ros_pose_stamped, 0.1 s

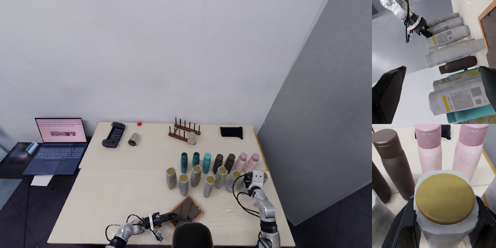R 388 -323 159, 90 -9 -42, -11 -99 -2, 36. L 218 74 124, 25 -97 -2, 31 10 -94, 75. Camera -43 44 1009, 69 -4 -72, -4 -100 2
right_pose: {position: {x: 0.3879, y: -0.3229, z: 0.1590}, orientation: {x: 0.842, y: -0.054, z: 0.537, w: 0.021}}
right_gripper: {position: 0.0362}
left_pose: {position: {x: 0.2179, y: 0.0744, z: 0.1240}, orientation: {x: 0.029, y: 0.712, z: -0.672, w: 0.202}}
left_gripper: {position: 0.0754}

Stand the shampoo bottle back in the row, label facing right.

right_pose: {position: {x: 0.3908, y: -0.3199, z: 0.1566}, orientation: {x: 0.836, y: -0.049, z: 0.547, w: 0.020}}
right_gripper: {position: 0.0149}
left_pose: {position: {x: 0.2180, y: 0.0745, z: 0.1239}, orientation: {x: 0.029, y: 0.712, z: -0.672, w: 0.202}}
left_gripper: {position: 0.0762}
